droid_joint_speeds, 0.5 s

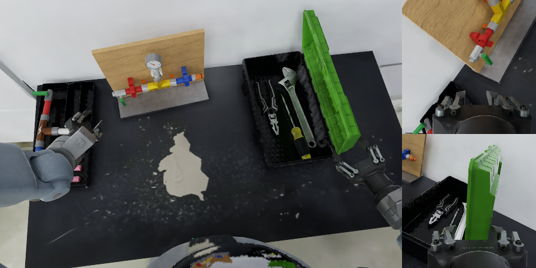R joints -152 42 77 130 37 8 2, 319 -395 165, 88 14 -45, 30 -90 32, 63. L joints 108 55 -26 -124 -84 -10 -36, 493 279 125, 72 -10 -68, -60 -57 -55, 40. Camera 111 15 940, 34 -4 -94, -12 -99 0

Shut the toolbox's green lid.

[0.04, -0.07, -0.25, 0.15, -0.83, -0.23, 0.36, 0.39, 0.00, 0.00, 0.00, 0.00, 0.00, 0.00, 0.00, 0.61]
